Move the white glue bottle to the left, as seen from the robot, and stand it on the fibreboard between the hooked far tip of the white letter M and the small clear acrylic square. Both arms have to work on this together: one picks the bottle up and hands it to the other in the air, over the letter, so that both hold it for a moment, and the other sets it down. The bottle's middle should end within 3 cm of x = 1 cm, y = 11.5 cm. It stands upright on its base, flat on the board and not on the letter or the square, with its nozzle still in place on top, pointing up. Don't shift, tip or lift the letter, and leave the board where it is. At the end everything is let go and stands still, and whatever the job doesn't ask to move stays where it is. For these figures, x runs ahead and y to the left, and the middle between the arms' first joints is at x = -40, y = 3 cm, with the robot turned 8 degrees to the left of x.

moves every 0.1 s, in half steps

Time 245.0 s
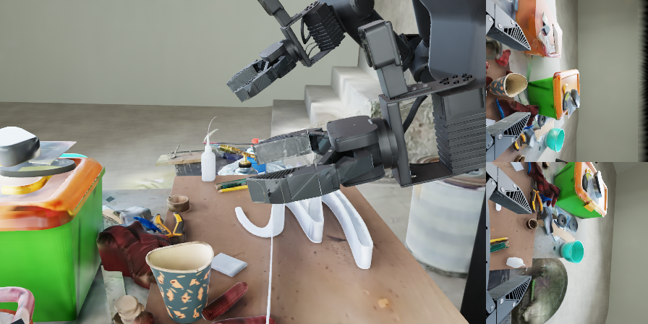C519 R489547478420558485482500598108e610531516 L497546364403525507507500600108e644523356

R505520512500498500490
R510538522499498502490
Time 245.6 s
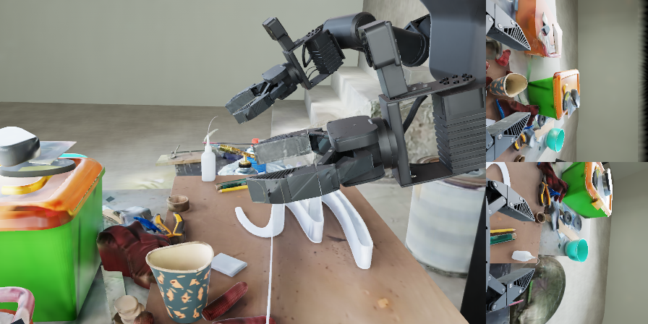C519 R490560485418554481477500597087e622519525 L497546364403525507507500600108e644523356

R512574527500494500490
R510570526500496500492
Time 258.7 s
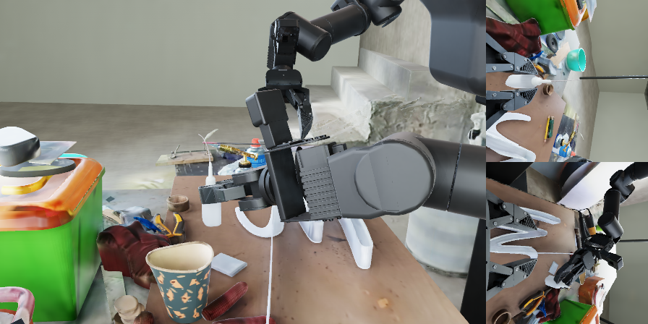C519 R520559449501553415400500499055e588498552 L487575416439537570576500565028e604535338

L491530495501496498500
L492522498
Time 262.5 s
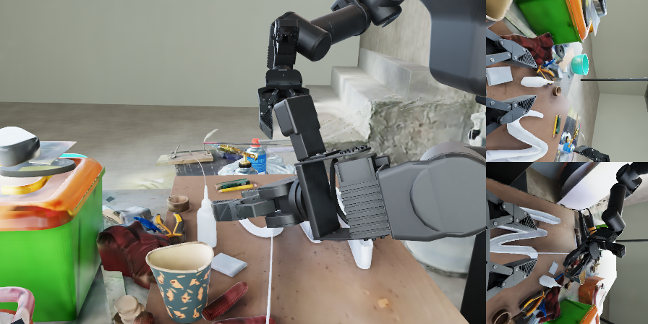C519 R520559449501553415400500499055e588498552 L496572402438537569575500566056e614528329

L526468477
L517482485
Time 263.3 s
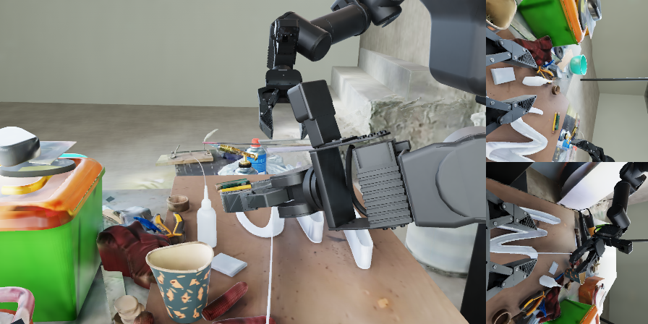C519 R520559449501553415400500499055e588498552 L499568400439538569575500566056e617525327

hold
hold
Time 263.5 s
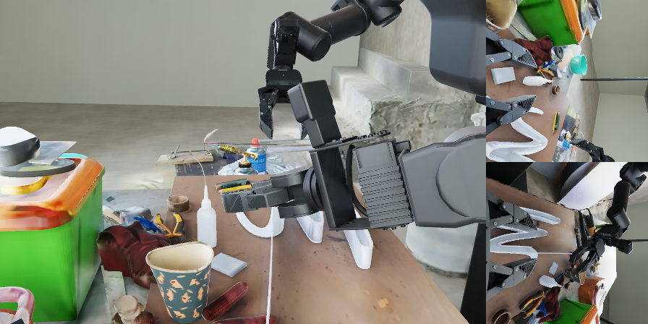C519 R520559449501553415400500499055e588498552 L499568400439538569575500566056e617525327

hold
hold
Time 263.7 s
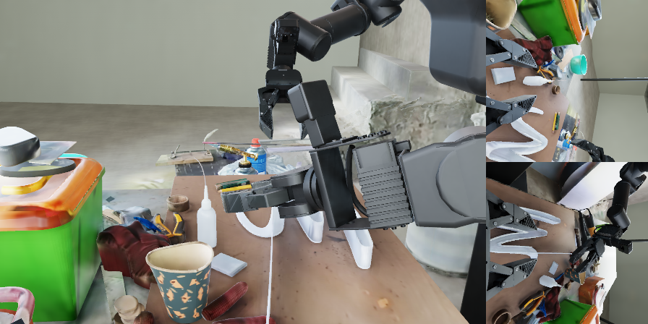C519 R520559449501553415400500499055e588498552 L499568400439538569575500566056e617525327

hold
hold
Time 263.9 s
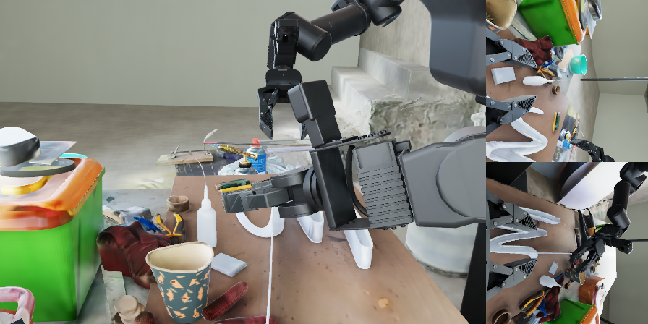C519 R520559449501553415400500499055e588498552 L499568400439538569575500566056e617525327

hold
hold
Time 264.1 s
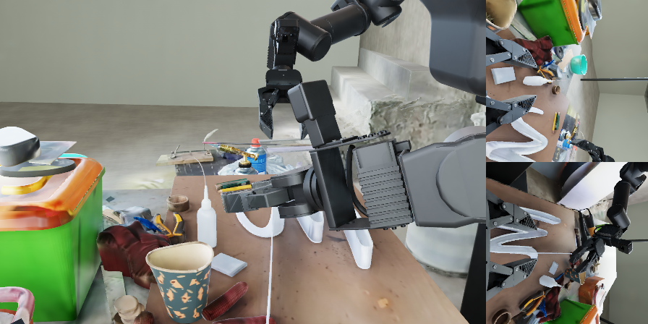C519 R520559449501553415400500499055e588498552 L499568400439538569575500566056e617525327

done
